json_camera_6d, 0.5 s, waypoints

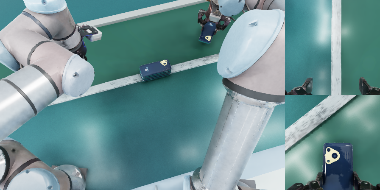R 320 -313 895, 4 39 92, -92 -36 19, 58. L -204 -88 677, 3 39 92, -26 -89 38, 87. Camera 765, -3 -38 -92
{"right": {"position": [0.320, -0.313, 0.895], "rotation": [-0.401, 0.851, -0.340, -0.915, -0.356, 0.189], "gripper": 0.058}, "left": {"position": [-0.204, -0.088, 0.677], "rotation": [-0.965, 0.253, -0.074, -0.262, -0.887, 0.380], "gripper": 0.087}}

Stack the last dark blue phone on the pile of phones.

{"right": {"position": [0.163, -0.256, 0.845], "rotation": [0.525, 0.777, -0.347, -0.850, 0.498, -0.171], "gripper": 0.040}, "left": {"position": [-0.204, -0.088, 0.677], "rotation": [-0.965, 0.253, -0.074, -0.262, -0.887, 0.380], "gripper": 0.087}}
